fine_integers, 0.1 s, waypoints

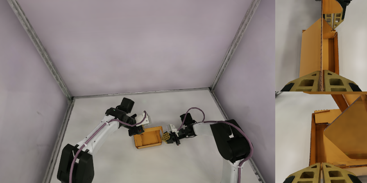R 325 -88 52, -6 94 -35, 100 5 -4, 0. L 341 33 161, 5 -61 -79, -100 -10 1, 1. Camera -41 63 884, 68 -2 -73, -7 -100 -3
32522,-8848,5152,-14387,-14674,-9535,0,34070,3257,16085,19456,-17560,6501,103

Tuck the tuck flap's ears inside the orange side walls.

32677,-8548,5027,-14326,-14908,-9679,0,34070,3259,16093,19394,-17545,6575,0
